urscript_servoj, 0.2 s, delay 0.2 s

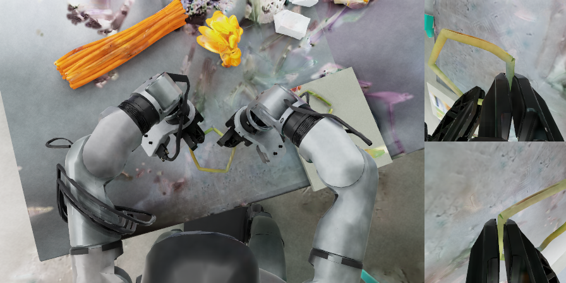R joints -101 -33 98 29 -85 -55 -30, 261 -21 59, -24 38 -89, -71 57 43, 3. L joints -105 29 -110 36 87 -60 44, 265 36 62, -29 -35 -89, 70 56 -45, 3. Camera 151 1 871, 13 1 -99, 4 -100 -1
servoj([-1.7594, -0.5678, 1.7173, 0.5107, -1.4750, -0.9551, -0.5277]) # right
rq_move(245) # right
servoj([-1.8316, 0.5145, -1.9245, 0.6353, 1.5124, -1.0528, 0.7718]) # left
rq_move(246) # left

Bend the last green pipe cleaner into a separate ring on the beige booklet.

servoj([-1.7594, -0.5706, 1.7166, 0.5075, -1.4750, -0.9545, -0.5277]) # right
rq_move(255) # right
servoj([-1.8300, 0.5135, -1.9248, 0.6375, 1.5141, -1.0462, 0.7759]) # left
rq_move(186) # left
